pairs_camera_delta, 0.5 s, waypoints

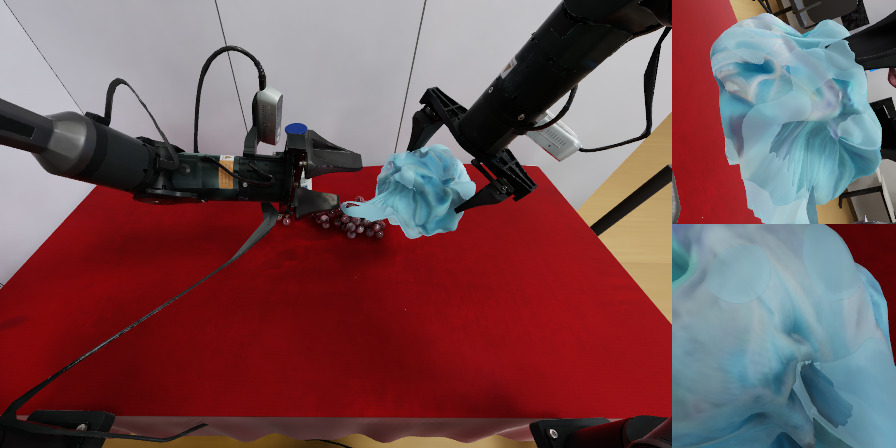R 140 -63 368, -31 48 82, 57 78 -25, 94. L 6 -57 375, 97 1 26, 25 -38 -89, 100. Camera 455, 1 -67 -74

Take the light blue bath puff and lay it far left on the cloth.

R: position x=-4 y=-4 z=-5 rotation rx=+1.4 ry=+0.2 rz=+2.0 grip=-6 | L: position x=+0 y=+0 z=+0 rotation rx=+0.0 ry=+0.1 rz=+0.1
